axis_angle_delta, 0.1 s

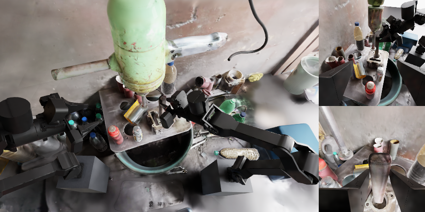R 248 -28 211, 55 73 -41, 78 -62 -5, 27. L 115 213 345, 55 -72 -43, -79 -61 1, 72. Camera -126 1 835, 50 -1 -87, 2 -100 2

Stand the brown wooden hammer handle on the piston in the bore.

right position: 0.0 0.0 -0.3; rotation: -0.29 0.06 -0.96 0.4; gripper: 0.0
left position: 0.0 0.0 0.0; rotation: 0.34 -0.48 -0.81 0.1; gripper: 7.2
